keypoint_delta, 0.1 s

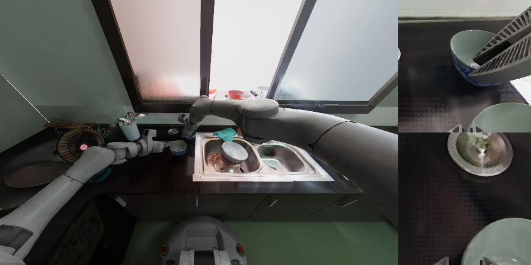R -109 552 662, -32 84 43, 55 -20 81, 21. L -189 530 559, 46 52 72, 88 -22 -42, 4. Base. Camera 615, 0 62 78, 100 0 0

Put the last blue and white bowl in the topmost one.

R498500499498501497503500504 L501503499497501502505499498 B500500500
